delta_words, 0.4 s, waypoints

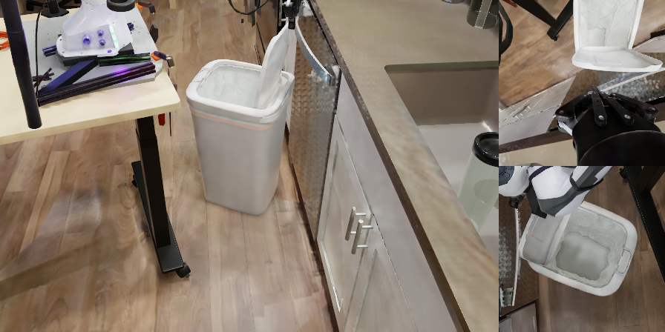R 142 733 1524, 1 99 -15, 35 13 93, 0. Camera 701, 0 66 75, 100 -1 0

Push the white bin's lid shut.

R left 4 down 45 away 1 tipaway 0
